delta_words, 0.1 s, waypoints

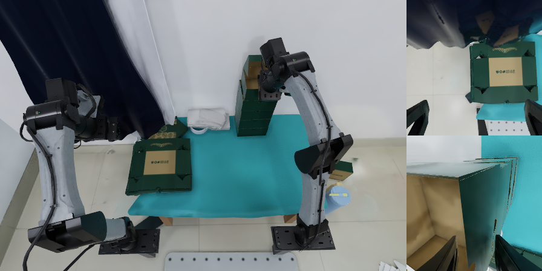R 207 612 589, -4 88 47, 1 47 -88, 40. L -332 585 402, 1 89 45, 100 -2 2, 98. Camera 903, -2 84 55, 100 2 0

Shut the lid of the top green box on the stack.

R right 4 up 57 near 22 tipaway 8 tipright 1 open 1 L right 0 tipaway 0
